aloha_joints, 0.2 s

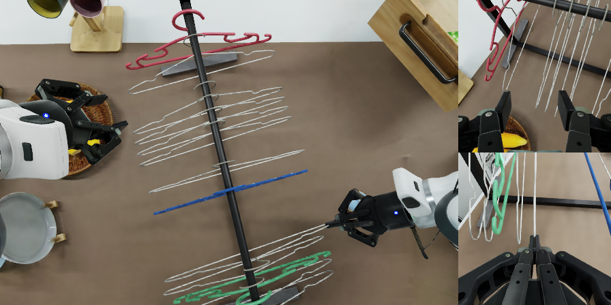R joints 27 -7 -31 -135 44 102 -128, 409 -234 173, -23 73 -64, 95 30 -1, 3. L joints -14 -5 -2 -104 -17 126 51, 620 207 383, 42 -33 -84, -80 -57 -17, 54. Camera 467 2 874, 16 0 -99, -2 -100 0
[-0.239, -0.091, -0.031, -1.817, -0.291, 2.205, 0.895, 0.61, 0.477, -0.121, -0.546, -2.349, 0.767, 1.781, -2.241, 0.03]

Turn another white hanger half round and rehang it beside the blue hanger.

[-0.240, -0.124, -0.039, -1.837, -0.273, 2.202, 0.831, 0.61, 0.438, -0.102, -0.594, -2.271, 0.725, 1.683, -2.263, 0.00]
